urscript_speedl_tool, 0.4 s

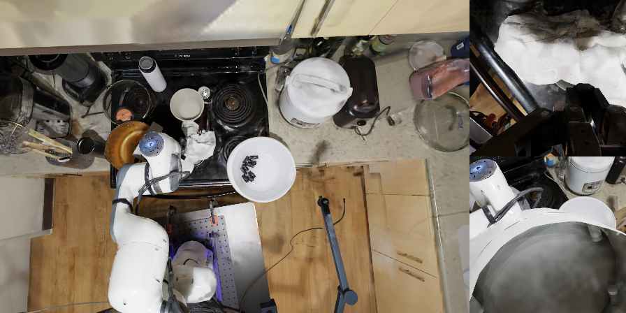R -219 1058 134, 2 100 5, 52 -5 85, 16. Camera 1250, 0 99 12, 100 0 0

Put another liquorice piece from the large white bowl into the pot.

speedl(in_tool([0.108, -0.045, -0.002, 0.01, 0.00, -0.19]), a=5)
rq_move(209)
